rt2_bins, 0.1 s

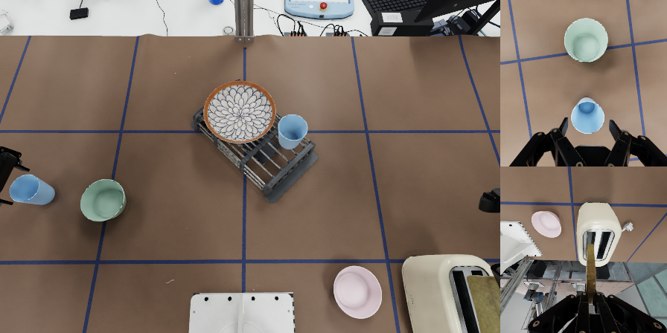R 118 -464 290, -74 0 -67, 1 -100 -1, 10. L 394 578 101, 0 0 -100, -98 18 0, 88. Camera 188 -17 791, 35 -1 -94, -1 -100 1

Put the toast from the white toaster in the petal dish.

0 135 135 128 124 126 134 225 128 128 128 128 128 128 0
